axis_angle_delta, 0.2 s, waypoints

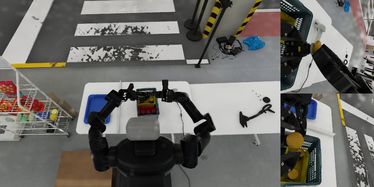R 560 -76 295, 51 54 -67, 23 -84 -49, 51. L 550 -51 244, 9 -90 -43, -96 -19 20, 31. Camera -107 9 1489, 49 0 -87, -4 -100 -2

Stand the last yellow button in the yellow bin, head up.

right position: 0.2 0.6 -0.6; rotation: -0.46 -0.11 0.88 0.3; gripper: 5.2
left position: 0.0 0.0 -0.1; rotation: -0.73 0.68 0.11 0.4; gripper: 0.8
